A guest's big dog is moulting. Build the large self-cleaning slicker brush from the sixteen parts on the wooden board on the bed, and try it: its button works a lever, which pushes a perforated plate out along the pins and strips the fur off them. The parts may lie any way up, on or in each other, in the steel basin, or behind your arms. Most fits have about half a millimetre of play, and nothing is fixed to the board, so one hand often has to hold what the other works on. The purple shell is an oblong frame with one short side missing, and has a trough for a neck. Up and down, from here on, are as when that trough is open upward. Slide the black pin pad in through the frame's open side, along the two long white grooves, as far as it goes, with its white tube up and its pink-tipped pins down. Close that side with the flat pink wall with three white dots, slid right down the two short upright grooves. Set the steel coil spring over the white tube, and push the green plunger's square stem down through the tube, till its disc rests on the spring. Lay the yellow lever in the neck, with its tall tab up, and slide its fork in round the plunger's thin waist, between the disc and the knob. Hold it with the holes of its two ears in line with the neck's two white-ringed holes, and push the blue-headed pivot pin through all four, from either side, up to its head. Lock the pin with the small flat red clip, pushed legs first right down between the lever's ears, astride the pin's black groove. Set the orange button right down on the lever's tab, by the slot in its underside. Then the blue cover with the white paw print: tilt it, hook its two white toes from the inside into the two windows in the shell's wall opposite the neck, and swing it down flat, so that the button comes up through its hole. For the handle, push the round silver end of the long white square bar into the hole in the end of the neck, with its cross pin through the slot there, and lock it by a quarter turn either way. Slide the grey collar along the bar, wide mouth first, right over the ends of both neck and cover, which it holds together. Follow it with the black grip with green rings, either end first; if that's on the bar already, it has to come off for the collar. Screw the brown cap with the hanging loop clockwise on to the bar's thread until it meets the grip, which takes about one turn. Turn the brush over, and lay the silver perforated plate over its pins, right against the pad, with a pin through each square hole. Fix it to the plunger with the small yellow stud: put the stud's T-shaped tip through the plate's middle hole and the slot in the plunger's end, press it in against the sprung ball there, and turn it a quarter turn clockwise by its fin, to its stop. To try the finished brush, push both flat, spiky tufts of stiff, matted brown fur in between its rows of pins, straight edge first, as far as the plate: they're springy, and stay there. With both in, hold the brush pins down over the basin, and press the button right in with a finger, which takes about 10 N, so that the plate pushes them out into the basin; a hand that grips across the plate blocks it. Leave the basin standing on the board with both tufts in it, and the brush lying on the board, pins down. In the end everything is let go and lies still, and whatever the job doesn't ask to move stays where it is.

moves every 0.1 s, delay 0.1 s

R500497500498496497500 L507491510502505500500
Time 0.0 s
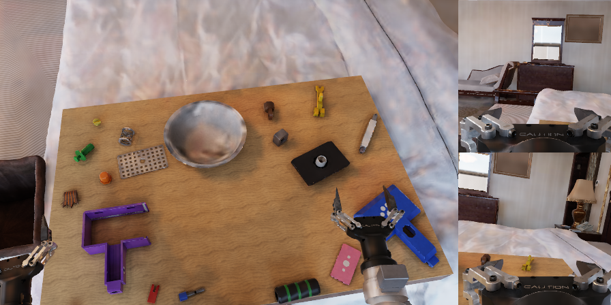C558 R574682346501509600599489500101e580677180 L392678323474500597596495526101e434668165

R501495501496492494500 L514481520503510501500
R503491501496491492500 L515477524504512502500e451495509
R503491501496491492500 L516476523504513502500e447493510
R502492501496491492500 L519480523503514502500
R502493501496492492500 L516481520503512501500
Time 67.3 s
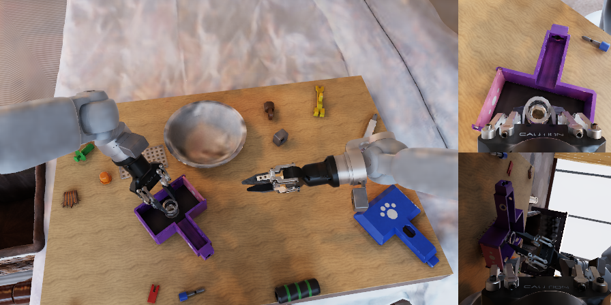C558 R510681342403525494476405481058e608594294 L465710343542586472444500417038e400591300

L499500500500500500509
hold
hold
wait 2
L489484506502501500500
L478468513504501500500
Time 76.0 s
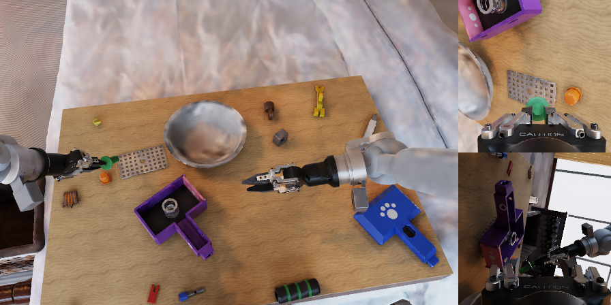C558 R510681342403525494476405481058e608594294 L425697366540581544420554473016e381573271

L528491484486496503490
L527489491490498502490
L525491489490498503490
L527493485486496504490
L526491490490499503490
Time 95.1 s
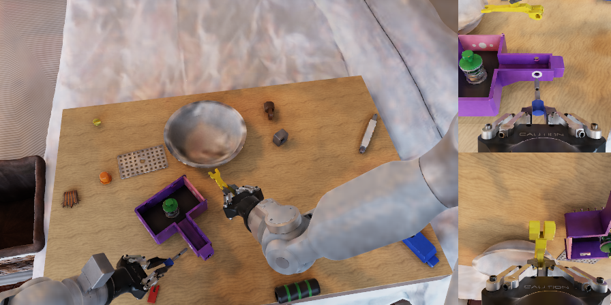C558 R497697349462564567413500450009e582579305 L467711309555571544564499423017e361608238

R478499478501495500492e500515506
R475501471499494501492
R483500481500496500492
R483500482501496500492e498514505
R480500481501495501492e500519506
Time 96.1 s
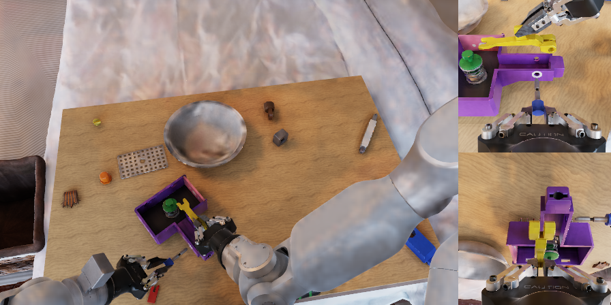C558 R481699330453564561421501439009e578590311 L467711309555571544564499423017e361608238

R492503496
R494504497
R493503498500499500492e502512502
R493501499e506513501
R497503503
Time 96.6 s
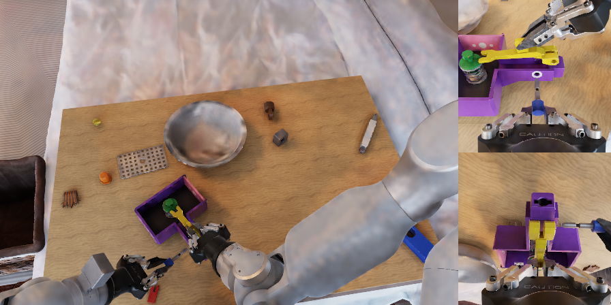C558 R478700327451563560423501437009e578595312 L467711309555571544564499423017e361608238

R497504504
R498503505
R499501503
R499499503
R499499502
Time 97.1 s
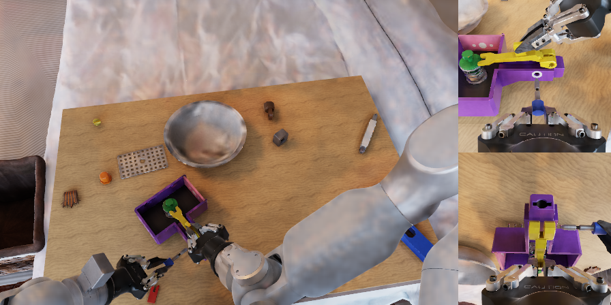C558 R477702328451563561422501437009e579598312 L467711309555571544564499423017e361608238

R499499502
R499499502
R499499502
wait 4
R500500501
R499500502
hold
R499500501
R498500503e506507499
R496500505e507509499
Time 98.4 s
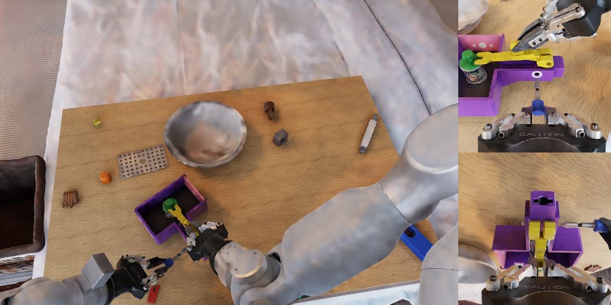C558 R476701329451563561423501437009e579598312 L467711309555571544564499423017e361608238

R497501505
R497501504
R497501504
R497501503
R498502502501499501492
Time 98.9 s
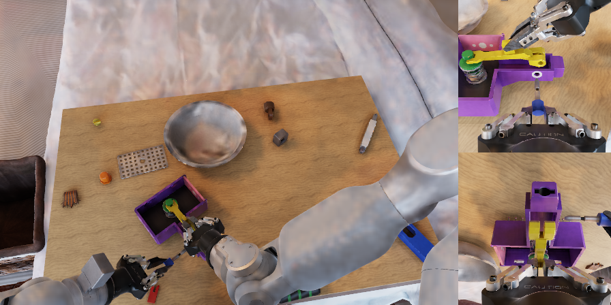C558 R475701332451563561422501437009e580600312 L467711309555571544564499423017e361608238

R500503501502499502492e506511499
R501503499e506513499
R501503499
R500502499502501502492
R501503501504501503492
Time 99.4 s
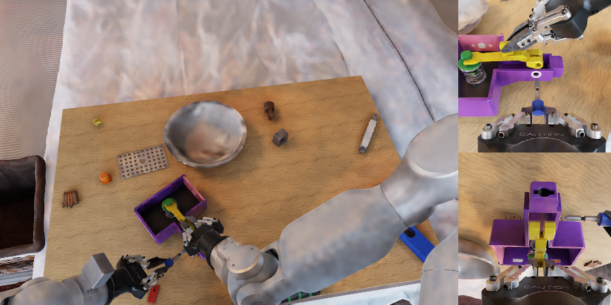C558 R474701333449558563423501437009e581604312 L467711309555571544564499423017e361608238

R502508498505500504492
R502510498506500505492
R503510498504500504492e506526498
R502508498e508518497
R503505499
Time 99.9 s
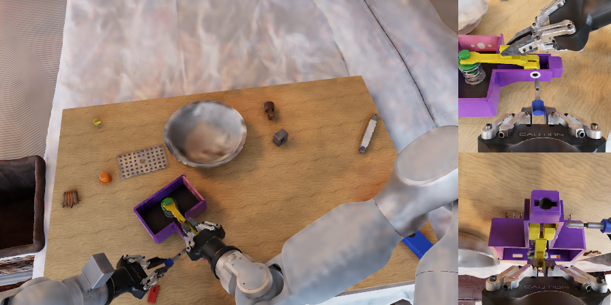C558 R474704332445549567423501436009e581611312 L467711309555571544564499423017e361608238

hold
hold
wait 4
R500500501 L501500501
R499500501 L501500502500500501490
R499500501500500499492 L501500503
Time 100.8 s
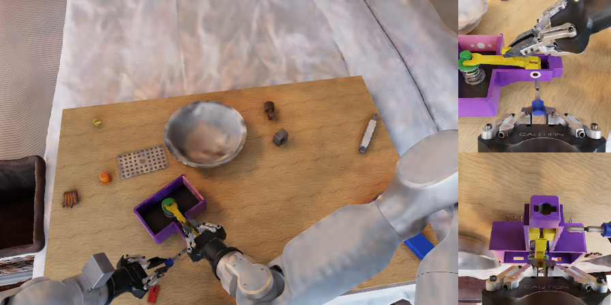C558 R474704332445549567423501436009e582613312 L467711310554571545564500423017e361607239

R499500501 L502500503
L502500502499500501490
hold
hold
Re503503499
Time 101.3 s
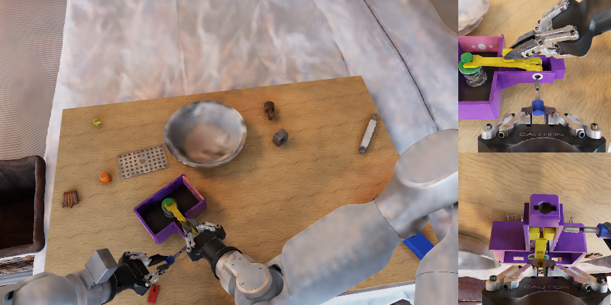C558 R474704332445550567423501436009e582613312 L468711311553572544564500423017e361606242

Re503503499
hold
hold
hold
L502500502
L504500504
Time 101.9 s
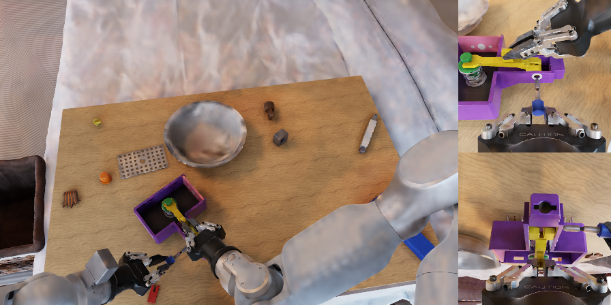C558 R474704333445550567423501436009e582613312 L468711311553572544564500423017e362605244

L505500504
L504500505
L505500505
L504500505
L504500504
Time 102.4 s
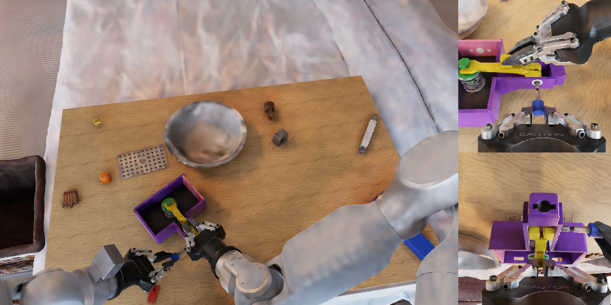C558 R474704333445550567423501436009e582613312 L471711313553572544564500423017e363603251

L504500504
L504501503
L504501504
L505500504
L504500503
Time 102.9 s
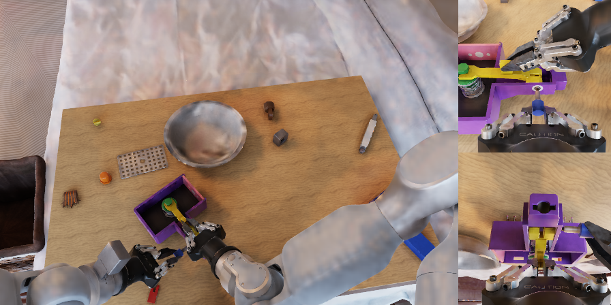C558 R474704333445550567423501436009e582613312 L473711315553572544564500423017e365602256

L504501504
L505500505
L504500504
L504500504
L500500500
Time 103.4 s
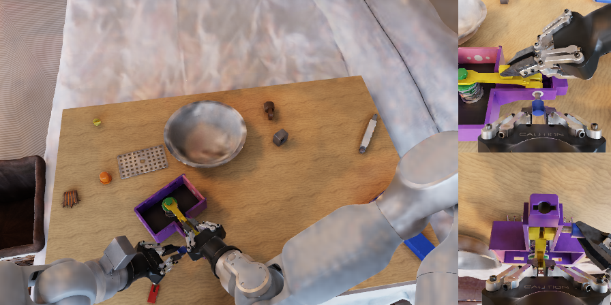C558 R474704333446550568423502437009e582613312 L475711316553573544564500423017e366602260

R498499498 L500500500
R498500498
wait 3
L500499500
L499498500
L499498499
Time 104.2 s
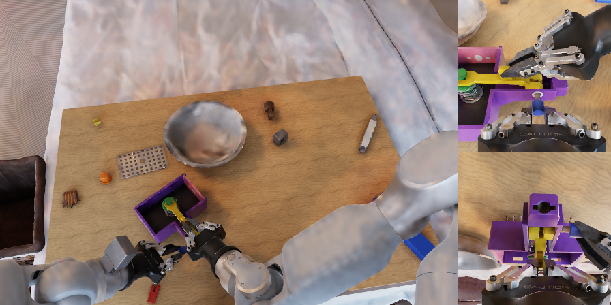C558 R474704333445550567423501436009e582613312 L474711316553572544564500423017e366602260

hold
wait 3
L502499502
L504499504
L506499505
L507499506
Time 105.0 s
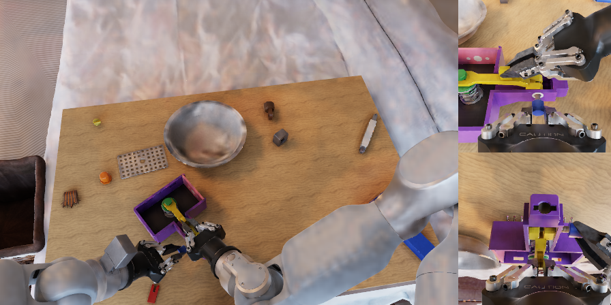C558 R474704333446550568423501437009e582613312 L475711317553573544564500423017e366602261

L500500500
R497499498 L500500500500500500490
R498499497
R499499498
R498499498
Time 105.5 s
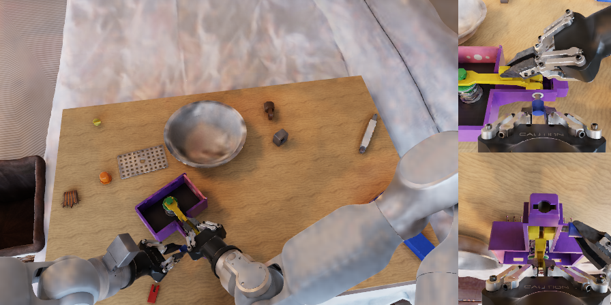C558 R474704333446550568422502437009e582613312 L475712317553573544564500423017e367602262

R498499498
R498499498 L500499499
R498499498 L499499498
R498499498 L498498497501500499490
L497498497
L498499498
R502500502
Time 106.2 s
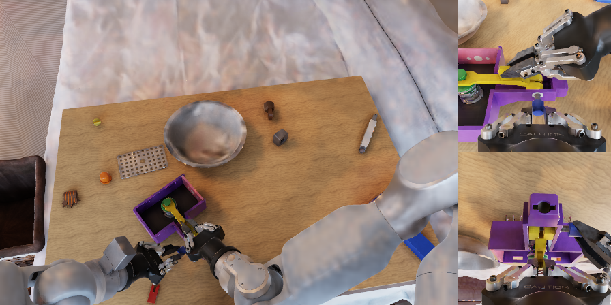C558 R473704332445550567423501436009e582613312 L474711316553572544564500423017e366602260

R502501502
R502501502
R502501502
R502501501
R501500501
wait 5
R501499501 L500500500
R501499501
R500500500 L500501500
hold
hold
L500502500
R499499499 L500503500
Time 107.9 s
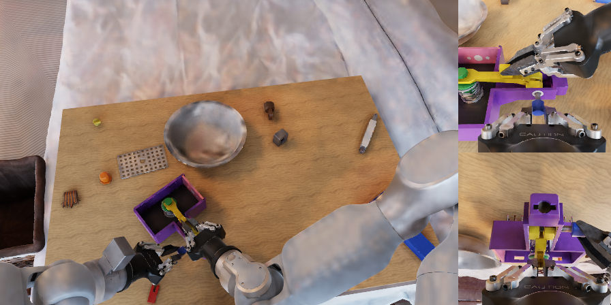C558 R474704333445550567423501436009e582613312 L474711316553572544564500423017e366602259

L500503500
L499502500
L498502500
L498502500
L498502500
L499502500
L499501500
L499501500
L498501499
L499500499
L499499499
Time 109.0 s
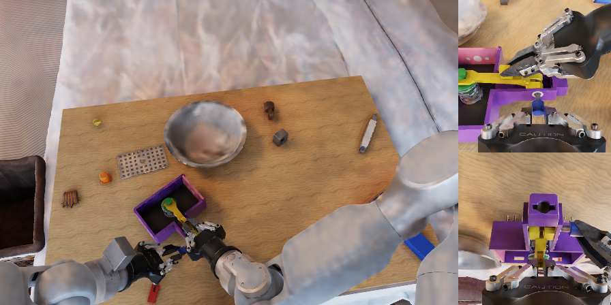C558 R474704332446550567423501436009e582613312 L474711316554572544564500423017e366602260

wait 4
R500501500
hold
hold
hold
L501500500
L501500501
L502500501
L502499501
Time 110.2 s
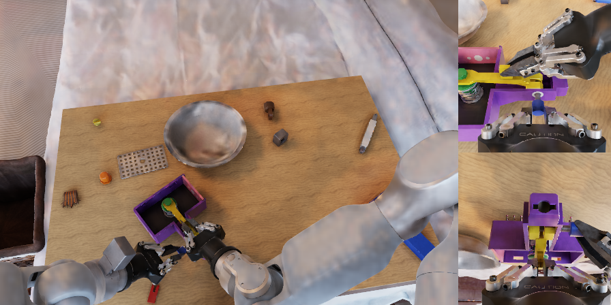C558 R474704332445550567423501436009e582613312 L474711316553572544564500423017e366602260

L502499501
L502499502
L502499502
L502499501
hold
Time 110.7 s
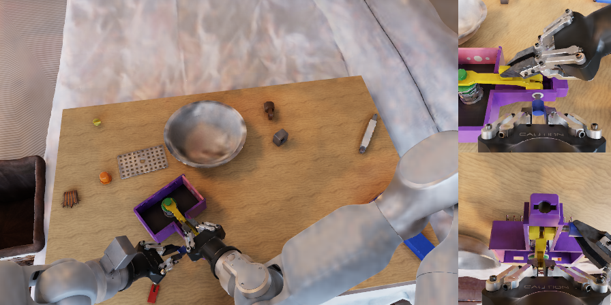C558 R474704332445550567423501436009e582613312 L475711317553572544564500423017e366602261

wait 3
L501498501
L501498501
L501498501
L501498501
L502498501
L502498501
L502498501
L503498501
L503499502
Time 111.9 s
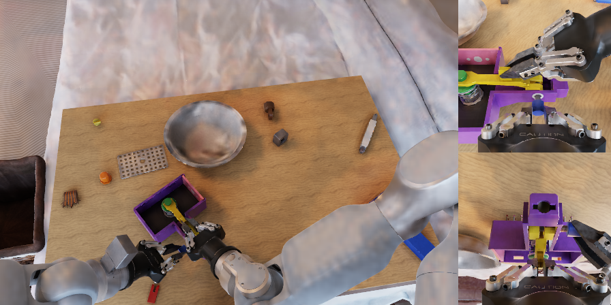C558 R474704333445550567423501436009e582613312 L475711317553573544564500423017e366602261

L500500500
L500500500
hold
hold
hold
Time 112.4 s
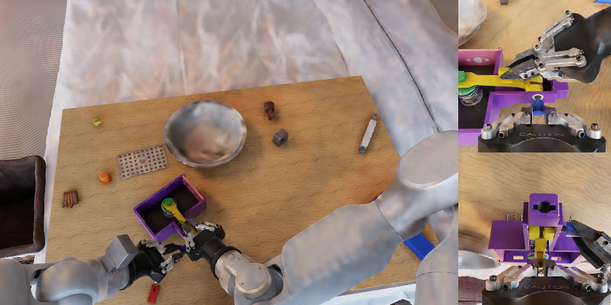C558 R474704332445550567423501436009e582613312 L475711317553572544564500423017e367602262

L501500501
L502501501
L503501502
L503501502
L502500503
L502500503
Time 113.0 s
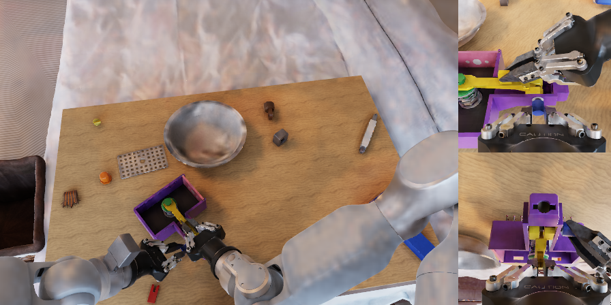C558 R474704332445550567423501436009e582613312 L476711318553572544564500423017e368602264

L503500503
L503500503
L502500502
L502500502
L501500501
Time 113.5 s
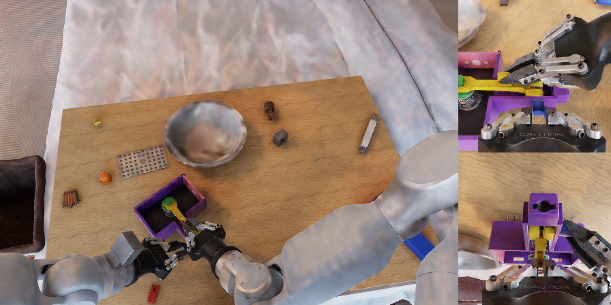C558 R474704333446550567423502437009e582613312 L477712319553572544564500423017e368602265

L500500500
R498499499
R498499499
hold
R499499499500500500514 L500500500500500500514
R499499499500500500511 L500500500500500500511
R499500499500500500508 L500501500500500500508
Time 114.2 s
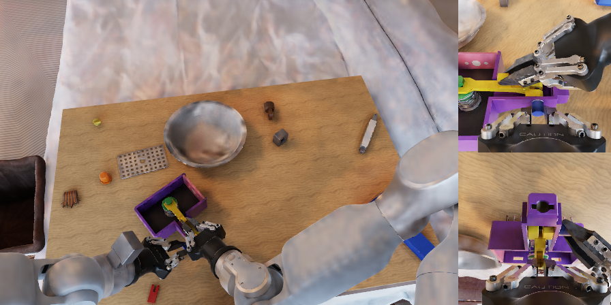C558 R473704332445550567423501436017e582613312 L478711319554572544564500423025e368602265

R502501501 L499502500
R502501501 L498502500
R502501502
R502501501
R508495493 L491490493500501501500
R514488485 L483479485500503502500
R512488485 L486478488
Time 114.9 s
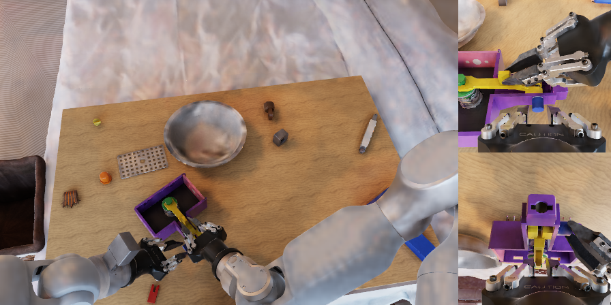C558 R476702330446550567423502437018e583612311 L474708316553573542562501421026e366601259

R509491489 L493487493502507502500
R508492491 L495495494504514504500
R505494494 L493499496504516506526
R501497498 L493501497504516507526
L495501498504516507518
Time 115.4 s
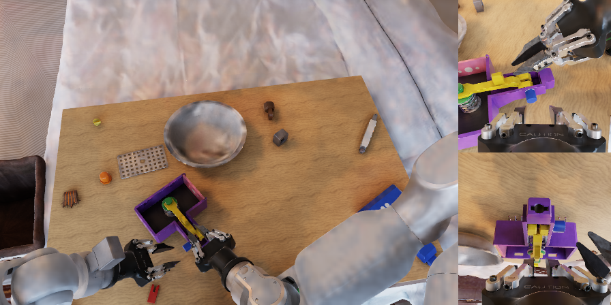C558 R479699326446550567423501436018e587610310 L471705312556575534541510409048e362601246

Re505503498 L495502497504516506505
Re505503498 L495502497504517506500
L495502497504517507500
L495501498504517507500
L496501497504517506500
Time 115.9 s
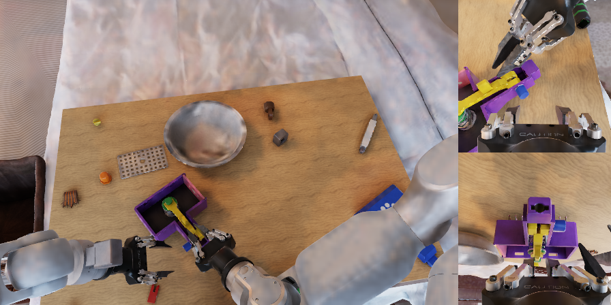C558 R479699326446550567423501437018e587611310 L469706309556580521509519402052e364596250

L495502497504517507500
L495502496504517507500
L496501496504518506500e507489513
L496502496504518506500
L496502497504517507500
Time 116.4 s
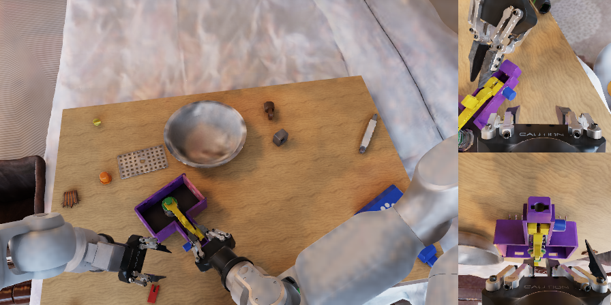C558 R479699326446550567423501437018e587611310 L467707307551585510475526407052e368589258

L496502496504517507500
L496501497504517506500
L496501497504517506500
L496501496504518507500
L497500496504518507500
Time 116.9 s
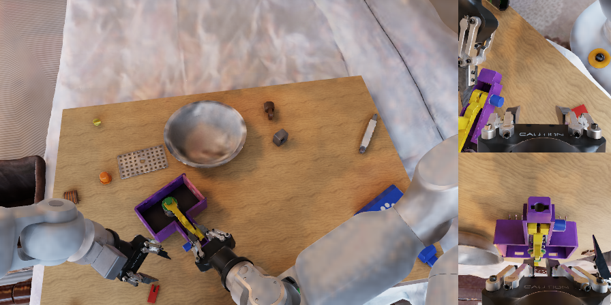C558 R479699326446550567423501437018e588611310 L464708304542591501444527422052e373582265

L497500497504518507500
L496501496504518506500
L496501496504518506500e511492512
L496501495504517507500
L498501495504517507500
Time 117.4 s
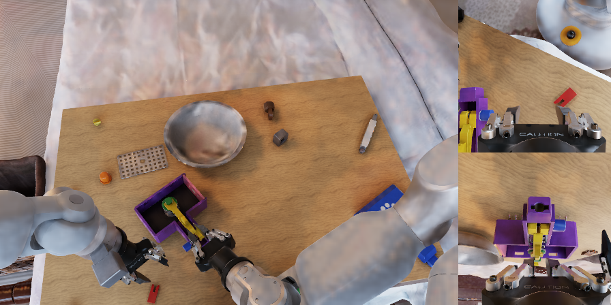C558 R479699326446550567423501437018e588611310 L462709303530595497419524446052e380576273

L498502493503518506500
L497502493503518506500
L497502493503518507500
L498501493503518507500
L497501493503518506500
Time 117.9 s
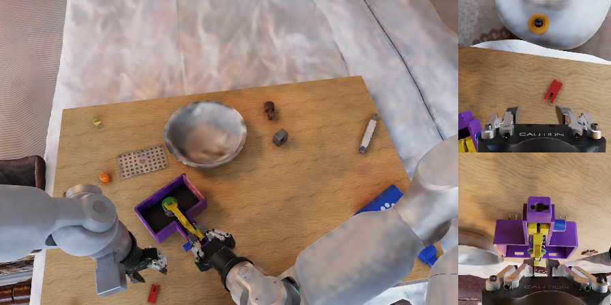C558 R479699326446550567423501437018e588611310 L460710300517599496404515476052e388571279

L497502493503518506500
L497502493504518507500
L497502493503518507500
L497502492503517506500e512497510
L498501494502513505500e508499507
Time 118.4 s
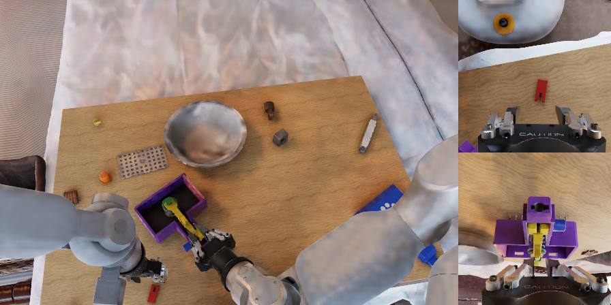C558 R479699326446550567423501437018e588611310 L458711298504600501400504509052e395568285

L500501494501509503500
L500500498501505501500
L500500497
L500500498
hold
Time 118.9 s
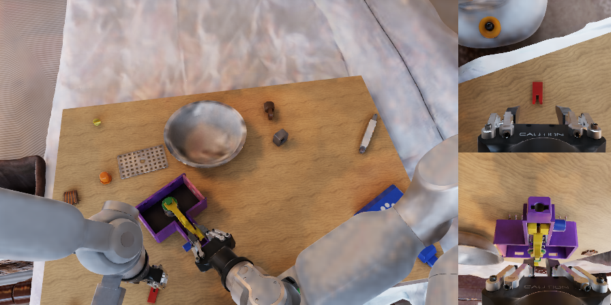C558 R479699326446550567423501437018e588611310 L458711297501600502401501517052e397568287

hold
L500511498499500500480
L499520498499500500480
L499518498499500500486
L500515499
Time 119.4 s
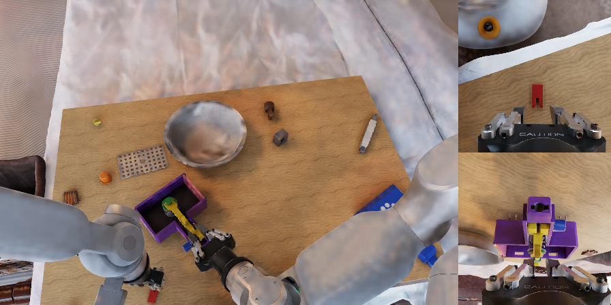C558 R479699326446550567423501437018e588611310 L457716296501600501401501517033e398571290

L501514500
L500513499
L500511500
L500509500
L500508500
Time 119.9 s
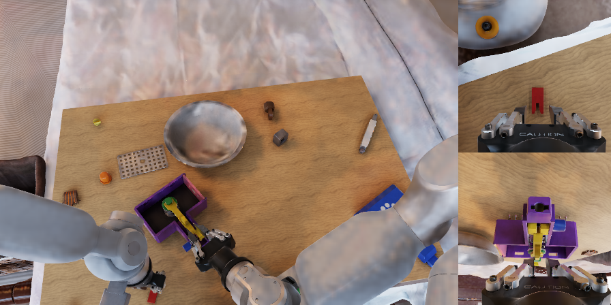C558 R479699326446550567423501437018e588611310 L457722296502600501401501517033e399575293

L500508500
L500508500
L500506500
L500504500
L501503500
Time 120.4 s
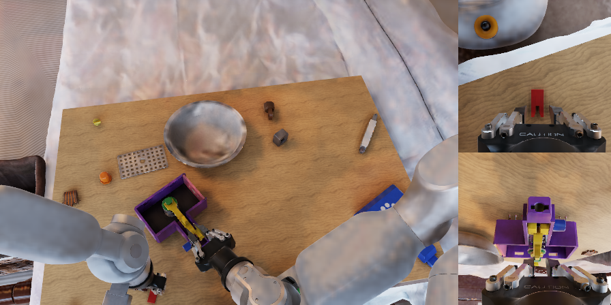C558 R479699326446550567423501437018e588611310 L457725296501600501401501517033e400577295

L501503500
L501502500500499500474
L501502500500499500474
L501501500500499499482
L501500500500500500491
